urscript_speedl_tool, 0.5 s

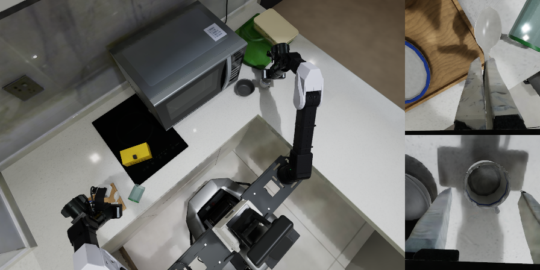R 348 858 635, -2 93 35, 100 1 4, 68. L -360 848 4, -1 94 34, 100 0 2, 5. Camera 926, 0 94 34, 100 0 0

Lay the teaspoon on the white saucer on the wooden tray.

speedl(in_tool([0.000, 0.000, 0.000, 0.00, 0.00, 0.00]), a=5) # right
rq_move(79) # right
speedl(in_tool([-0.047, -0.078, 0.014, 0.06, -0.01, -0.21]), a=5) # left
rq_move(255) # left
